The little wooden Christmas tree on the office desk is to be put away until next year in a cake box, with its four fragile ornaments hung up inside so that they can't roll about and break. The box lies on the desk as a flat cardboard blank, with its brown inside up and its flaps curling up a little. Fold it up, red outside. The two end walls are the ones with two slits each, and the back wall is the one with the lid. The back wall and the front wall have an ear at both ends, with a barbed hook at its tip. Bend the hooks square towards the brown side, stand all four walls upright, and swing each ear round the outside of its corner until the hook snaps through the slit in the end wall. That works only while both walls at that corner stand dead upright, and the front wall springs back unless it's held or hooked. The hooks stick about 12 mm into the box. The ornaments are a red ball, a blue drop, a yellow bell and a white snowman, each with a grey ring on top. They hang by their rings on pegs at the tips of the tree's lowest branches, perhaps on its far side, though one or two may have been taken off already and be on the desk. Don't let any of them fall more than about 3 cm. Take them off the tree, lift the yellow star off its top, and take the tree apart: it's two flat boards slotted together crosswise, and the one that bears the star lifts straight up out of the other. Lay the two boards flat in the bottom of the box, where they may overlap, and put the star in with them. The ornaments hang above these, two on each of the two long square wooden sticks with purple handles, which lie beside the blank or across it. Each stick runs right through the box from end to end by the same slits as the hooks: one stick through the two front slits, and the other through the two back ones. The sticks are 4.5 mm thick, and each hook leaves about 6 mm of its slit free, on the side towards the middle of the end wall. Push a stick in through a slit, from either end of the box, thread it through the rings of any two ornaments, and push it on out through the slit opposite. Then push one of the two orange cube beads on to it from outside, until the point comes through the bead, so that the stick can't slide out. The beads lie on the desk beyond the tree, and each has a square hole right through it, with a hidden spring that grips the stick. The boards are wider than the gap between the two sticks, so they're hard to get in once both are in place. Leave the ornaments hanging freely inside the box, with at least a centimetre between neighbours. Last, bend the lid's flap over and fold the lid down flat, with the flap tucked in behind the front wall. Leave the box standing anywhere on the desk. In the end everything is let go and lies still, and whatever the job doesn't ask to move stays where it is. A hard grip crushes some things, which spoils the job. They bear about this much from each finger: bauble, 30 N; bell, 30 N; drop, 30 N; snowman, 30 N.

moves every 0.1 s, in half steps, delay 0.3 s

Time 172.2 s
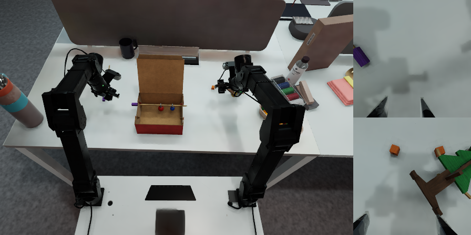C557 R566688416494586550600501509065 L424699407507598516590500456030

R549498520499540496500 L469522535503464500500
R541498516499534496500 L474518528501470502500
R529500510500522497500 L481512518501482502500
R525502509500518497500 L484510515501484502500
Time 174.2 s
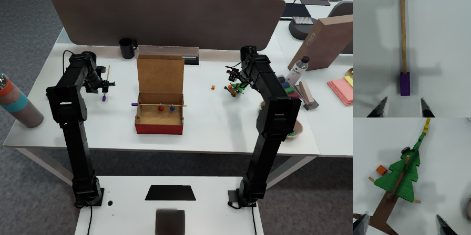C557 R584686423521587545591500458065 L412707420501598520600498504030

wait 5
R495508504492512503494
R488518507486526508494
R481528502480534513488
R482530496477536513488
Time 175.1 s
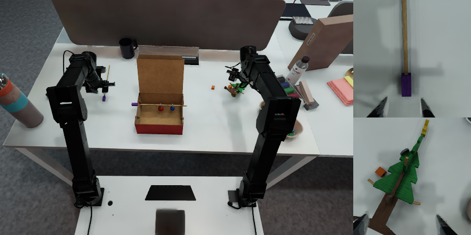C557 R584686424522587545590500456064 L412707420500598520600499504030

R491518495486524508488
R492516493487520506488
R492512499488520507488
R489516496486522508491
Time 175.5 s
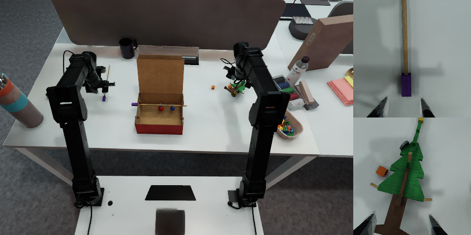C557 R581691426523592530580500440047 L412707420500598520600499504030

R493512491488514504500
R494510492489514506500
R491510495489514506500
R488516494486518508500
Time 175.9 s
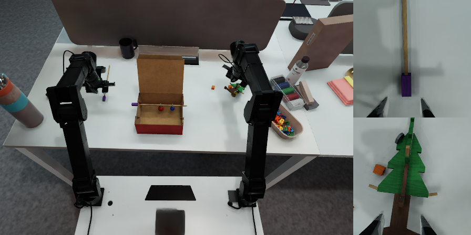C557 R579692427524594524573499432035 L412707420500598520600499504030

R487516493486516508500
R490512487489510506500
R496506485491504505500
R497500492
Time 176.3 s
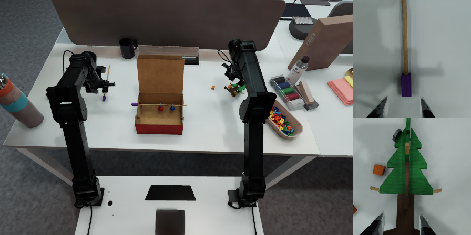C557 R578694428523596518566498425034 L412707420500598520600499504030

R498502491
R498504491
R499502493
R501500494
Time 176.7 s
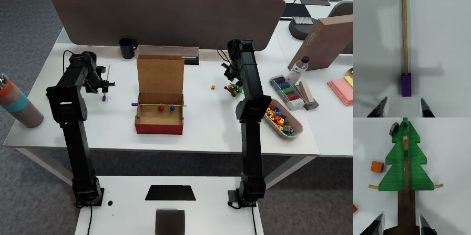C557 R577694427522597514564497423034 L412707420500598520600499504030

R500496497
R500494500
R500494500
hold
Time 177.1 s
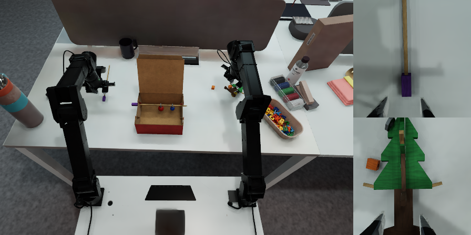C557 R577696426521597512564496423034 L412707420500598520600499504030

hold
hold
hold
R502518503
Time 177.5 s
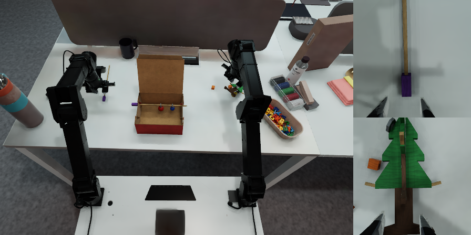C557 R577695426521597513564496423034 L412707420500598520600499504030

R505530503498500497500
R506526511
R507518509
R508516507
R509514508
R506504508
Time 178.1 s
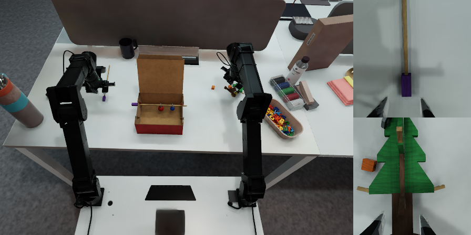C557 R578700426521597510564494423034 L412707420500598520600499504030

R507504505
R507508505
R508510507
R508508507
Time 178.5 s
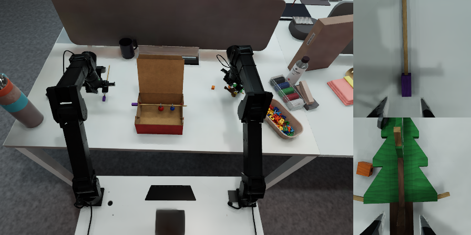C557 R578703427521597510563495423034 L412707420500598520600499504030

R507502505
R504498505
R502496503502498496475
R502494503502498496475
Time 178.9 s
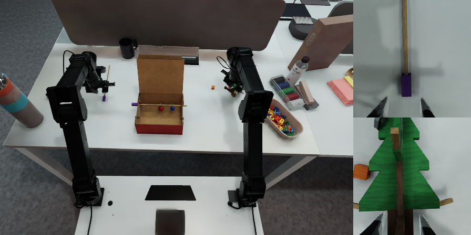C557 R579705427521597511563495423034 L412707420500598520600499504030

R502494503500498497486
R502494503502500499488
R503500500500500497488
R502506499499500498488
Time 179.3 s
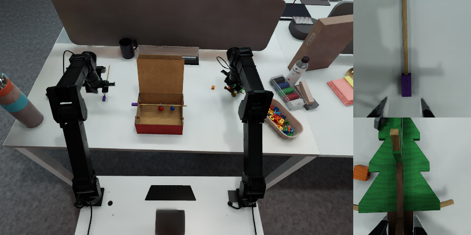C557 R579705427521597511564495423022 L412707420500598520600499504030

hold
hold
hold
hold
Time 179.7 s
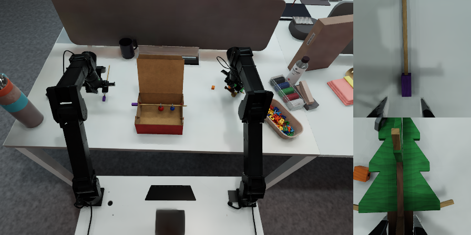C557 R579705428522597511564494423022 L412707420500598520600499504030

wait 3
R500496500502500499490
R500492500503500498490
R500486500505500493490
R501480502508500491490
R501480502513500487490
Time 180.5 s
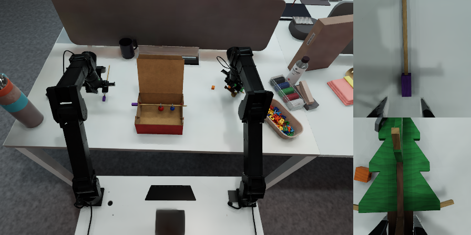C557 R579705428523597511564494423022 L412707420500598520600499504030

R502480503514500486490
R502484506511500491490
R502490506506502495490
R504496502
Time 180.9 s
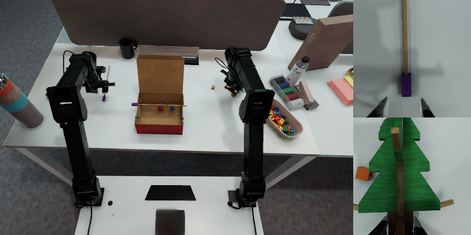C557 R579702427529594517565493424022 L412707420500598520600499504030

R503496500
R502498499
hold
hold
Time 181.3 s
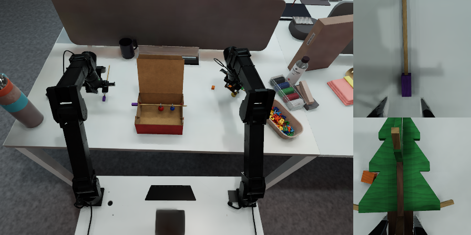C557 R579701428531593519564494424022 L412707420500598520600499504030

hold
hold
R501486502510498490490 L525486490505512493500
R501474502521498478490 L551472480513524487500
